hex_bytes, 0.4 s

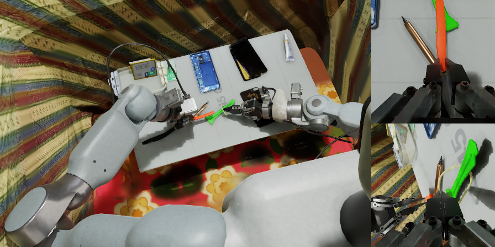R 130 1014 364, -91 39 15, 36 91 -19, 2. L 18 1015 331, 50 85 14, 28 0 -96, 7. Camera 1056, -1 96 30, 100 1 0

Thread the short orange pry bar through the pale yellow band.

800800800800800800FFF87C82789C8A18126E7FFF
